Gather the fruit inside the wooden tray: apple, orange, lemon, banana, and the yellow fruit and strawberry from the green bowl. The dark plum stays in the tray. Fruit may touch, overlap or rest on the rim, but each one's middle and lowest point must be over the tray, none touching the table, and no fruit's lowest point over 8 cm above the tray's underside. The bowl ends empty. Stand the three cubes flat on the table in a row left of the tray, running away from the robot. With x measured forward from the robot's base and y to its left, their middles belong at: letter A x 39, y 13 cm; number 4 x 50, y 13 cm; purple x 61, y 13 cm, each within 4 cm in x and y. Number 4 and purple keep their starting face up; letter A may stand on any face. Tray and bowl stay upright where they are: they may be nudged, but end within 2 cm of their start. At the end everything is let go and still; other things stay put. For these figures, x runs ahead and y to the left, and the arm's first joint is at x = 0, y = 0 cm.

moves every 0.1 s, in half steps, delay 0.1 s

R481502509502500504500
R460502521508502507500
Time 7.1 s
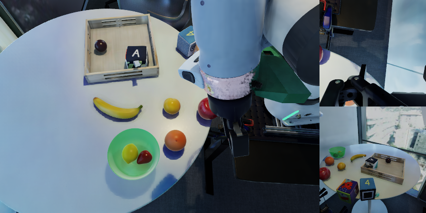C563 R541612288529592475503473404088e630510341

R434510533512502512500
R414516544516504516500
R407520547516504516500
R409534544519504516500
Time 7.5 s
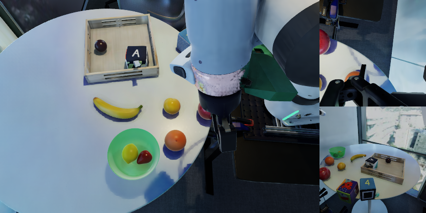C563 R533613292523595479504477403088e627510340

R413546542519504516500
R415556538519506516500
R437544528515504511500
R447552522513504513500
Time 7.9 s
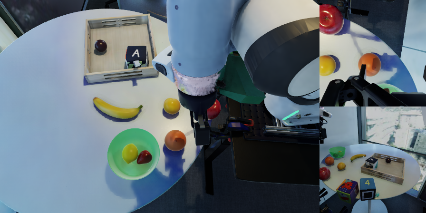C563 R522620298515598486504485401088e620510339

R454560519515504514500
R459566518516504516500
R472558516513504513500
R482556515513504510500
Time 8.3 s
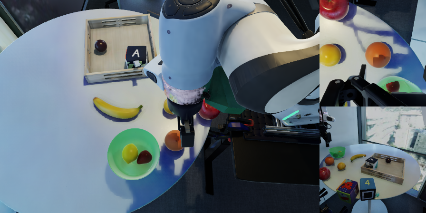C563 R515629300508599492504492400088e613511338

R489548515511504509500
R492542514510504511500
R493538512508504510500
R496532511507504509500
